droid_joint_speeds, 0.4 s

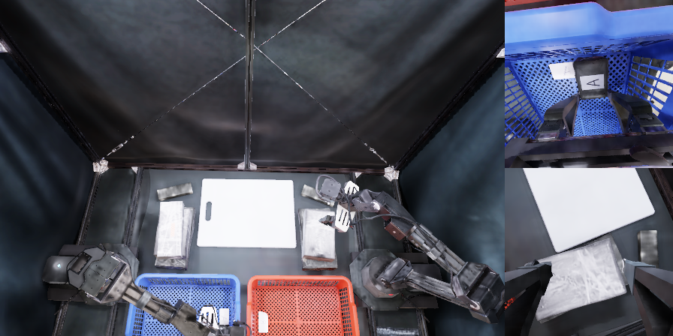R joints -47 -35 36 12 62 -27, 171 -251 238, 18 44 -88, 93 -38 0, 60. L joints -27 20 14 1 54 -29, -183 114 30, 0 -3 -100, -100 -1 0, 53. Camera -211 -1 1255, 46 -2 -89, 1 -100 3

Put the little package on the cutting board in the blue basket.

[0.00, 0.00, 0.00, 0.00, 0.00, 0.00, 0.00, -0.01, 0.00, -0.01, 0.01, 0.00, -0.01, 0.00]
